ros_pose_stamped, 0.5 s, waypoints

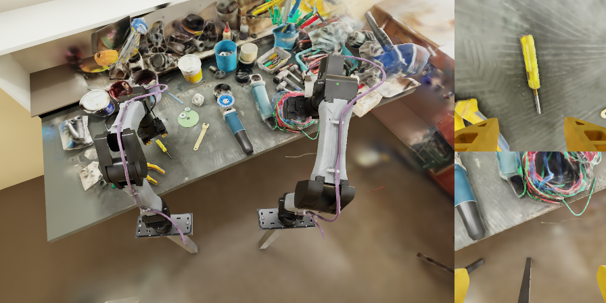R 269 -277 308, 44 1 -90, -1 -100 -2, 93. L 333 265 107, 9 0 -100, 47 -88 4, 45. Camera -197 -13 925, 48 -1 -88, -6 -100 -2
right_pose: {position: {x: 0.2692, y: -0.2772, z: 0.3079}, orientation: {x: -0.974, y: 0.009, z: -0.228, w: 0.008}}
right_gripper: {position: 0.0930}
left_pose: {position: {x: 0.3331, y: 0.2648, z: 0.1069}, orientation: {x: 0.969, y: 0.243, z: 0.044, w: 0.010}}
left_gripper: {position: 0.0448}

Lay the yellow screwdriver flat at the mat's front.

left_pose: {position: {x: 0.3473, y: 0.2627, z: 0.0536}, orientation: {x: 0.951, y: 0.308, z: -0.007, w: 0.003}}
left_gripper: {position: 0.0437}
